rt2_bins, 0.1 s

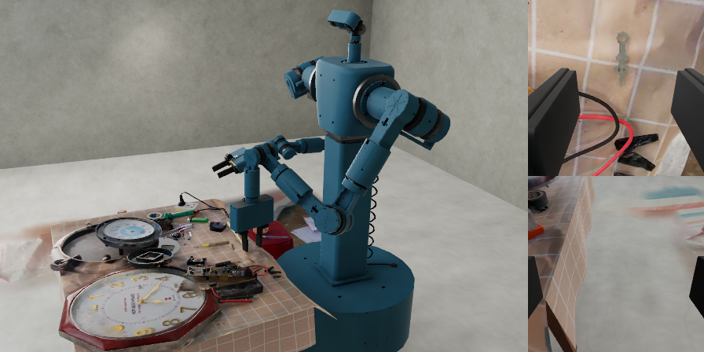R 386 -419 99, 94 1 -35, 2 -100 1, 72. L 444 196 61, 0 -1 -100, -96 -27 0, 45. Camera 945 1678 867, -32 -88 -34, -94 34 0

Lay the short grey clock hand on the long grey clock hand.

0 128 128 128 128 128 128 0 128 127 127 128 128 126 101
